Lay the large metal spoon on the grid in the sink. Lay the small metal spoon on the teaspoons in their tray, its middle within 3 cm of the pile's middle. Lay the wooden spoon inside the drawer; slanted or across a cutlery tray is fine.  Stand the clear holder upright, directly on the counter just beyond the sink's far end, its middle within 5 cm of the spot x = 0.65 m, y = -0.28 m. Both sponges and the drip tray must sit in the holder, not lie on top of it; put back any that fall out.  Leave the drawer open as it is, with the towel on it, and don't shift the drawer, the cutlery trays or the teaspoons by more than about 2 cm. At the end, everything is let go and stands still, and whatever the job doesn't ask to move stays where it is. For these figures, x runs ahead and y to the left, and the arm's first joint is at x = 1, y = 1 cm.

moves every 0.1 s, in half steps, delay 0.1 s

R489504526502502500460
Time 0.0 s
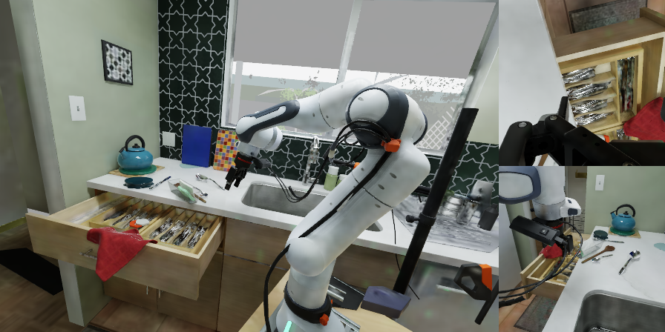C516 R490590452470595494462482409089e577500361

R480508551504504498460
R469512577504506498460
R460514595504508496466
R456514600504506496476
R452516604506506496486
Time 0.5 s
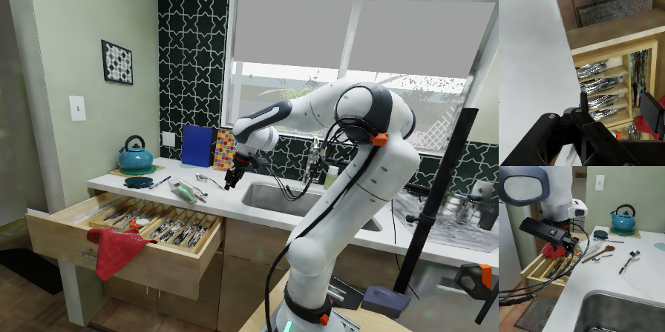C516 R488592461471596497459485410050e572499365

R452516606506506496500
R452514608506504498500
R463510585
R463508587504502498500
R461508591506504498500
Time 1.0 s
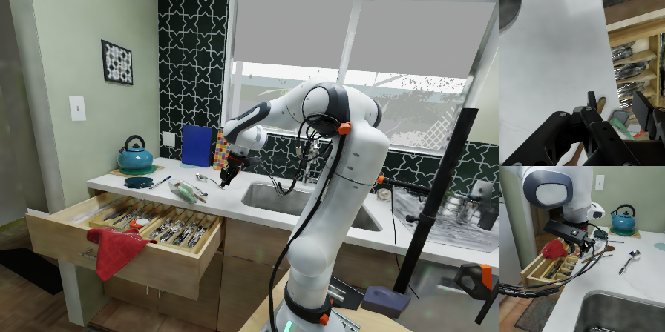C516 R481595476473596501454488412041e558498376

R456508600506504498500
R465508581506502498500
R463510585506502498500
R461512591506504498500
R456510600508504498500
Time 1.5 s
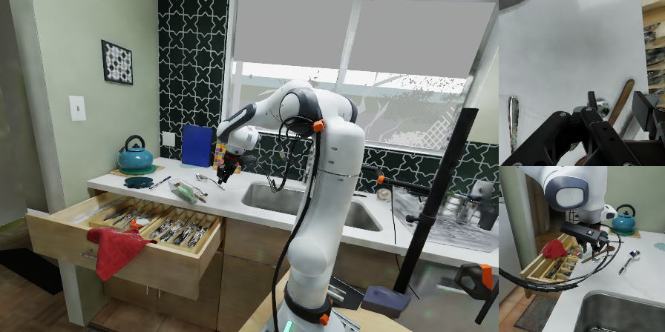C516 R476597489474597505451491413041e546500384

R465508583506502498500
R465510587506502496500
R462510593506504498500
R460510603508504498500
R471508585506504498500
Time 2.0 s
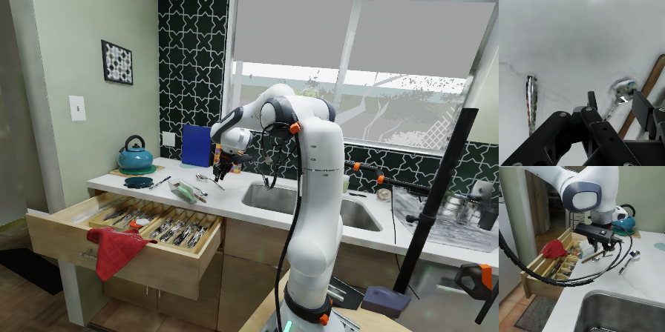C516 R470599502476597509447495415041e535504391

R471512589506504496500
R466512593504504498500
R462510603506504498500
R469508583
R467510583502504498500
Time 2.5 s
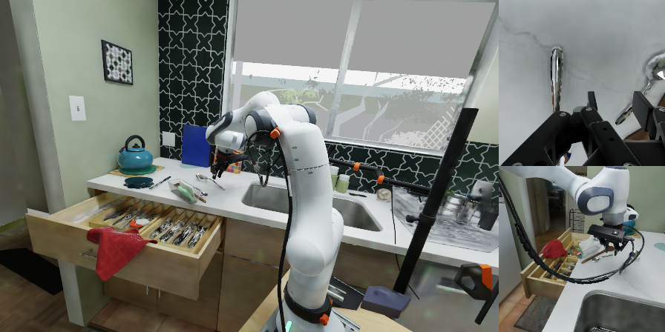C516 R465601517478596515444500417041e526511399

R463512585502504498500
R461510591502506498500
R465508577
R465510571500506498500
R468508563
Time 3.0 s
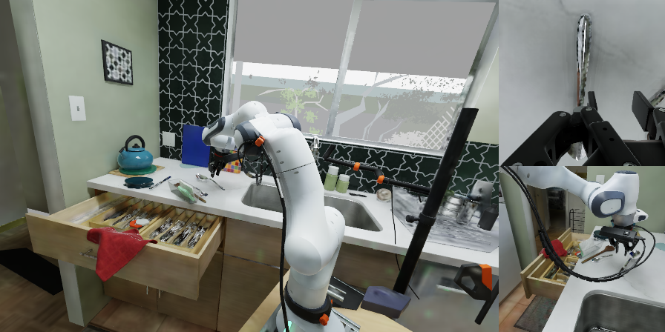C516 R460604530480596519442504419041e519520408

R470506557500504500500
R474504551
R478502543
R481502535498504502500
R481500531
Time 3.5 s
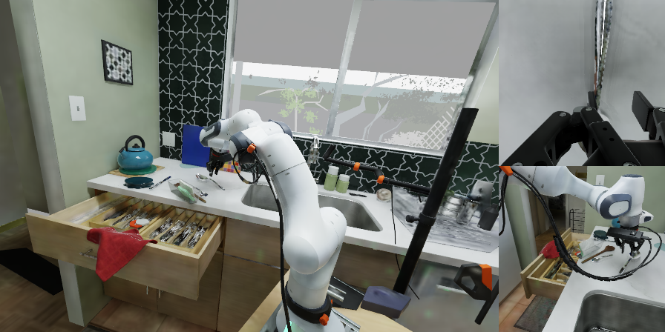C516 R457605538482596521441506420041e515528414

R481500527
R483500525
R483500525498502504500
R487498520
R489498514
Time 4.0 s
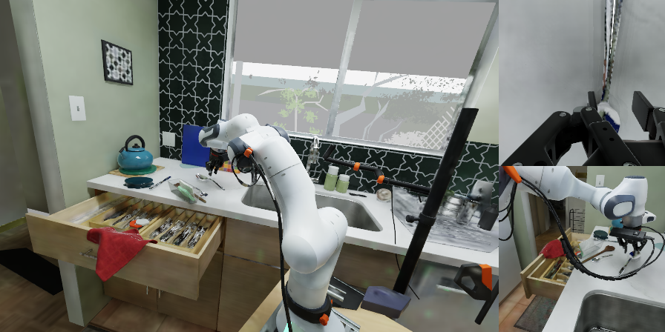C516 R455606542483596522440507421041e514532417

R490498508
R492496504
R492496502
R492496502
R494496502
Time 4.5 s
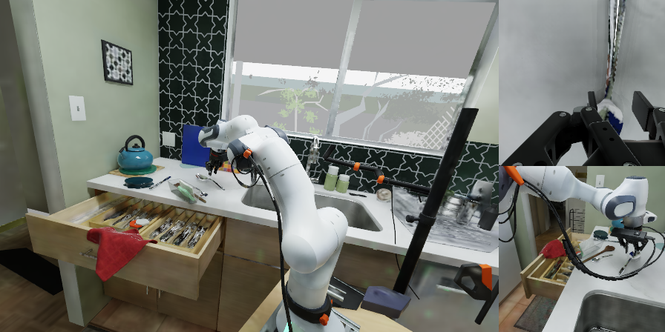C516 R455606543483596522439507421041e513534418

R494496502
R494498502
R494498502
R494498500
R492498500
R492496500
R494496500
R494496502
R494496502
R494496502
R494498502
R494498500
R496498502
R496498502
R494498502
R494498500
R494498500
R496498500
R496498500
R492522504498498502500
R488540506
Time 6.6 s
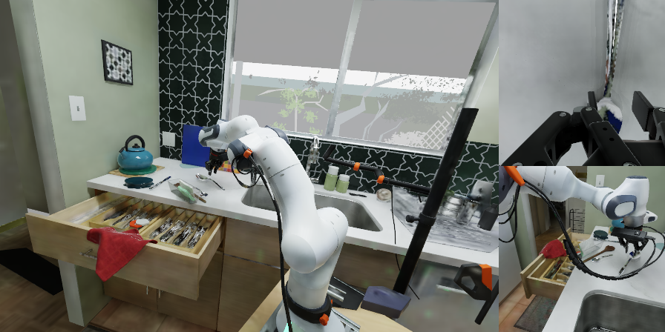C516 R455606543482596521439506421041e514534419

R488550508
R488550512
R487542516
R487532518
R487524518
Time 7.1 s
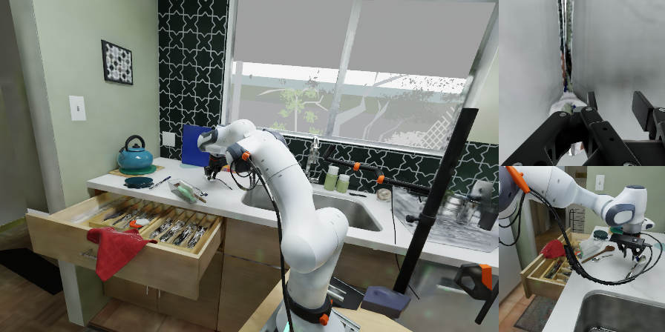C516 R454614543483597519439505421041e512537420

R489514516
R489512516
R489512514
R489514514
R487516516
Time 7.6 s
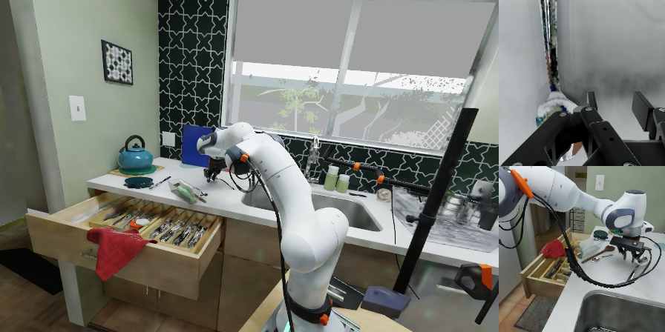C516 R453618544483597519439505421041e512539421

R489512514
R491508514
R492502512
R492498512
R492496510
